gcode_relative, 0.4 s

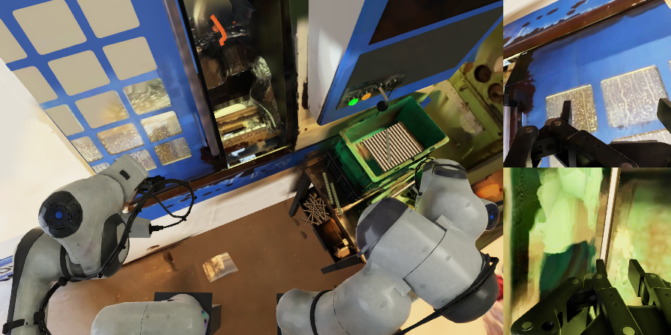R 396 -582 75, 42 12 -90, -70 -59 -40, 29. L 351 260 391, 49 0 -87, 2 100 1, 88. Camera 76 -40 1143, 38 2 -93, 1 -100 -1

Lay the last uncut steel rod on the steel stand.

T1 G91 G1 X2.6 Y-1.8 Z-3.2 A1.0 B0.2 C-1.4 S28.4
